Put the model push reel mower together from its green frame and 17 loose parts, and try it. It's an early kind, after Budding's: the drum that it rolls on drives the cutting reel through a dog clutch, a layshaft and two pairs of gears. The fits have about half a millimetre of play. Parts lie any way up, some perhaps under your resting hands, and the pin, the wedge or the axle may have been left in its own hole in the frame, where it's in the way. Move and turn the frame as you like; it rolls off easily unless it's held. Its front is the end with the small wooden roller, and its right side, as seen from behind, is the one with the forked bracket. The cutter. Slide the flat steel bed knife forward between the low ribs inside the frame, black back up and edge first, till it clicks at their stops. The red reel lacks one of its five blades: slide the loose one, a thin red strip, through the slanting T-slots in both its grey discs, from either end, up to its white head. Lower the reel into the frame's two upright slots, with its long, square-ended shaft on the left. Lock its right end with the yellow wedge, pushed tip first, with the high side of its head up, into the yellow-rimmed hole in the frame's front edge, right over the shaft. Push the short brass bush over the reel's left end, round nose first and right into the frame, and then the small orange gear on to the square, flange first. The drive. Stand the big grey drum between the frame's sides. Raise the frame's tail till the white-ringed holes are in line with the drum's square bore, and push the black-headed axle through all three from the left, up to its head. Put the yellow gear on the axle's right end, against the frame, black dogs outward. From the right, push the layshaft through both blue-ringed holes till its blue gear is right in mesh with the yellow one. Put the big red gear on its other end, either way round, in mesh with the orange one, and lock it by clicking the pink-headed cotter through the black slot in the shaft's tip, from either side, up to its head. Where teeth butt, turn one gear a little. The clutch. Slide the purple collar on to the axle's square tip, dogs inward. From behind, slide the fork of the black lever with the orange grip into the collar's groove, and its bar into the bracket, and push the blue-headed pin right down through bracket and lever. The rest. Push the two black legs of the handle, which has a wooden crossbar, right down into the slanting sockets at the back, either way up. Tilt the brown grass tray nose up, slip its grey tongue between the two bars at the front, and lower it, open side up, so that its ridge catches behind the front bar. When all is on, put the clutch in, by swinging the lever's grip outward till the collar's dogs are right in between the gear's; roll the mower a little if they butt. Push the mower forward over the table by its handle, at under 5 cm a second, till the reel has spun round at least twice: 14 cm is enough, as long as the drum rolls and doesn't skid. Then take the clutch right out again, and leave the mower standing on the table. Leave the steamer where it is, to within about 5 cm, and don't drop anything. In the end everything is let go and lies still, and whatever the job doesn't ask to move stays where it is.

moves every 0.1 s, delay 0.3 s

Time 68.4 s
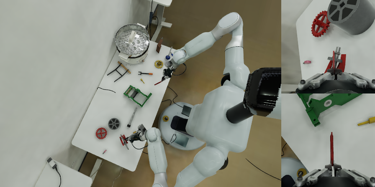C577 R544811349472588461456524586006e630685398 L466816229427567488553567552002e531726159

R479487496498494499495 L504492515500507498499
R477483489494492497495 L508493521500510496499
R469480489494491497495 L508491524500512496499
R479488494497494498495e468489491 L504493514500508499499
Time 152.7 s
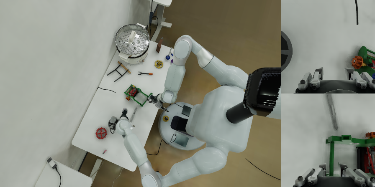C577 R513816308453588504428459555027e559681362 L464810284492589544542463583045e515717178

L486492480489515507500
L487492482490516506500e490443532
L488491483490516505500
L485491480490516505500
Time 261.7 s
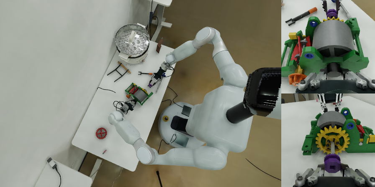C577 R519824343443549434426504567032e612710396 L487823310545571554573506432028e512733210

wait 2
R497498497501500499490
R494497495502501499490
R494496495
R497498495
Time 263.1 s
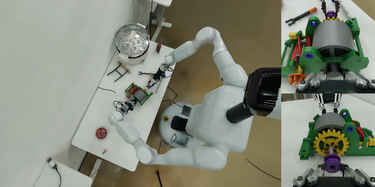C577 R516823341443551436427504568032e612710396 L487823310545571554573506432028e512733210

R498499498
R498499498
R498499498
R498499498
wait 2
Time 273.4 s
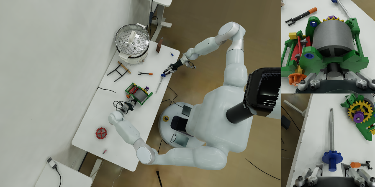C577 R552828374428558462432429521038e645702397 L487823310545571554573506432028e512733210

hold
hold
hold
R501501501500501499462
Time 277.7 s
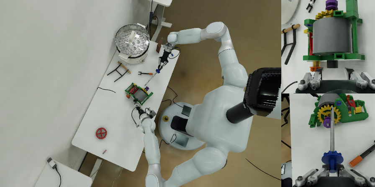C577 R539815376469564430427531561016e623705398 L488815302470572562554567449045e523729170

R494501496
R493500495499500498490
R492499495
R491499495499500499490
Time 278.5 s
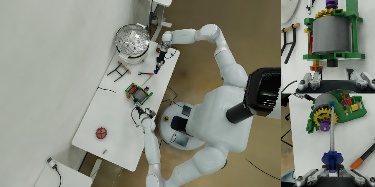C577 R534814374474564427432541561016e616708397 L488815302470572563554567450045e524730170

R498500499
R498500499
hold
hold
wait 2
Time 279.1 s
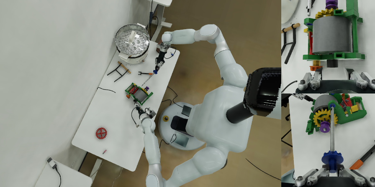C577 R533814373474563427432541561016e615708397 L489815302470572563554567449045e523731171

L497506506
L495510510500499500500
L495510509
L494509506
L494508506
L496507505
L497506504
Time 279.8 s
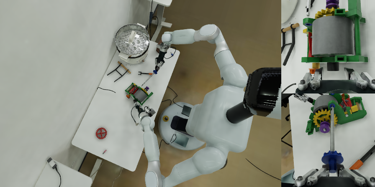C577 R533814373474563427432541561016e615708397 L487819306469572562555567450045e522733175

L498505503
L499505503
L498505504
L498505504
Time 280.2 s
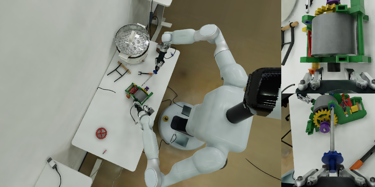C577 R533814373474563427432541561016e615708397 L485821308469572562555567450045e522735177

L499503502
hold
hold
hold
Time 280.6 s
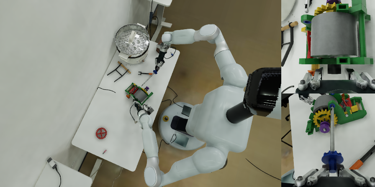C577 R533814373474563427432541561016e615708397 L485822309469572562555567450045e522735179

hold
L499500500499500500460
L499500500499500500460
L499499500500500500468
L500500500500500500474
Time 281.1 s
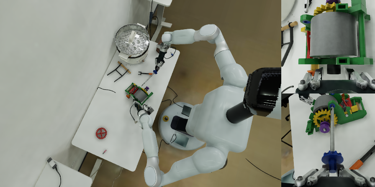C577 R533814373474563427432541561016e615708397 L485823309469572562555567450033e522736179

L500500500500500500474
L500500500500500500474
L500500499
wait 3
R497498498500500497490
R495496495499500495490
R495496495499499497490
R497499497
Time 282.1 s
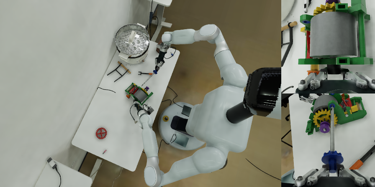C577 R533814373475564427433543561016e614708396 L485822309469572562555567450027e522735179

R499500498
R497500497
R496500495
R495500493
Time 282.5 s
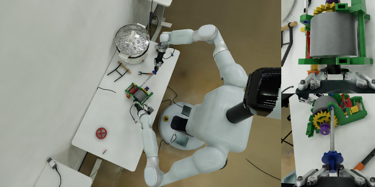C577 R531813372477564427434545560016e612708396 L485822309469572562555567450027e522735179

R493499492
R494498492
R495498493
R496497494 L501500502
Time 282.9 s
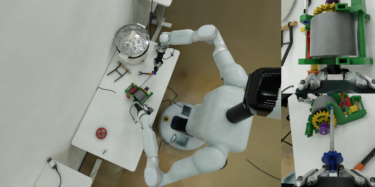C577 R531814371477564427435545561016e612708396 L485822309469572562555567450027e522735179

R496497494 L501500502
R496497494 L501500502
R496497494 L501500502
R496497494 L501500502
R496497494 L501500502
R496497494 L501500501
R496497494 L501500501
R496497494 L501500502
R496497494 L501500501
R496497494 L501500501
R496497494
R496497494
R496496495
R496494497
R497494497
R497495496
R497497496
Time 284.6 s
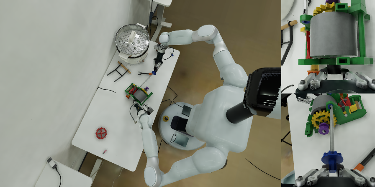C577 R530814371477565427435545561016e612708396 L484822309469572562555567450027e522735179

R496497497 L501500501
R495497496 L501500501
R495497494 L501500501
R496497494 L502500501
R496497494 L502500501
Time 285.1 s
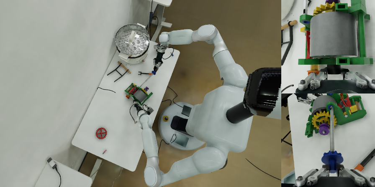C577 R530813371477565427435545561016e611708396 L484822309469572562555567450027e522735179

R496497494 L501500501
R496497494
R496497494
R496497494
R496497494
R496497494
R496497494
R496497494
R496497494
R496497494
R496497494
R498497496
R500497499
R501497499
R502498501
R504498503500500500490
R504499504
R504500504
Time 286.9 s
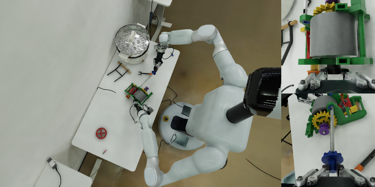C577 R530813371477564427434545560015e612708396 L484822309469572562555567450027e522735179

R503500502
R502500501
R502500501
R502500501
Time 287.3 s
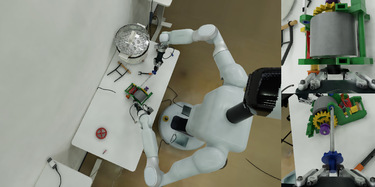C577 R531813372477564427434545561015e612708396 L484822309469572562555567450027e522735179

R502500501
R502500501
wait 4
R499501499
R498501498500499500490
R497501496
R495501495
R495501495
R495501494
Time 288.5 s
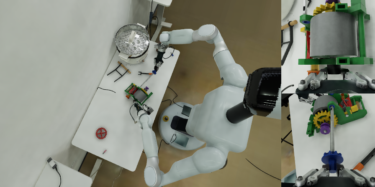C577 R531813372477564427434545560015e612708396 L484822309469572562555567450027e522735179

R496500495
R497500497
R497500498
R498500499
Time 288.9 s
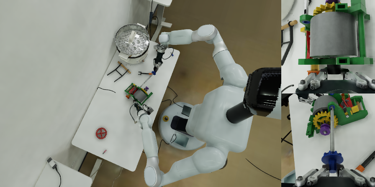C577 R530813370478565427434545560015e611708396 L484822309469572562555567450027e522735179

R498500499
R498500499
hold
hold
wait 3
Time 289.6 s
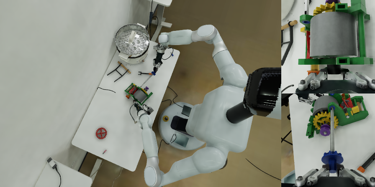C577 R529813370478565427434545560015e610708396 L484822309469572562555567450027e522735179

hold
R494500493
R488500487499500499490
R484500482498500498490
R484500482498500498490
R485501483498499498490
R486501484
R485501483498500499490
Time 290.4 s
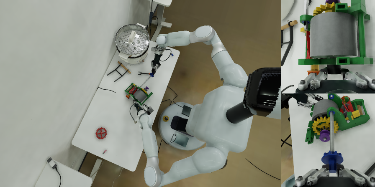C577 R524813364479563426435548559015e606709394 L484822309469572562555567450027e522735179

R487500484498500498490
R492501490
R492500492
R492500492499500499490
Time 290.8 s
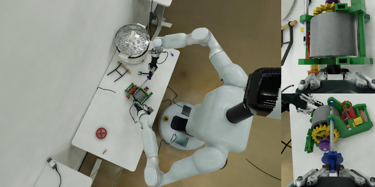C577 R518813357481562424436551558015e601711392 L484822309469572562555567450027e522735179

R492500492
R495501494
R497501496
R497500496
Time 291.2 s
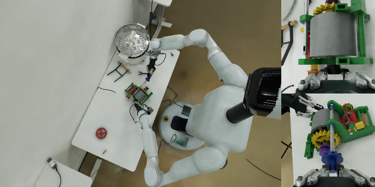C577 R515813354481561423437552557015e598712391 L484822309469572562555567450027e522735179

R496500495
R495501495
R495501494
R496500496
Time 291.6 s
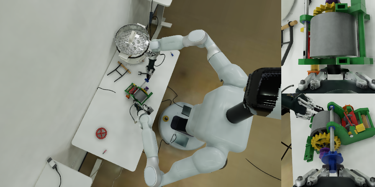C577 R514813353481561423437552557015e597712391 L484822309469572562555567450027e522735179

hold
hold
hold
hold
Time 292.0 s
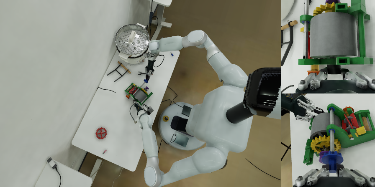C577 R513813351481561423437552557015e596712390 L484822309469572562555567450027e522735179

R498499499499500499490
R496498497498500498490
R492499493
R490499490
R488499488
R488500488
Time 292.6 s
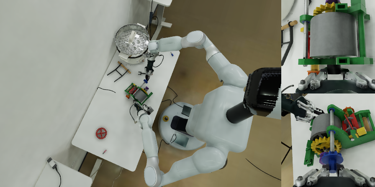C577 R511813350483560422438555556015e594713389 L484822309469572562555567450027e522735179

R488500488
R488500489
R489500489
R489500490
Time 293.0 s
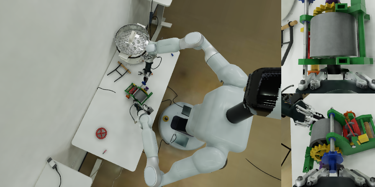C577 R507813345483560422438555556015e591714387 L484822309469572562555567450027e522735179

R493500494
R495500496
R496500497
R495500497
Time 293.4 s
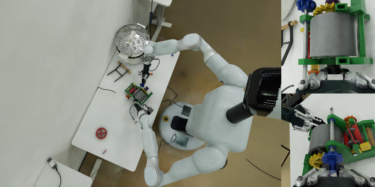C577 R503813341483560422437555556015e588715386 L484822309469572562555567450027e522735179

R495500497
R495500497
R495500497
R495500497
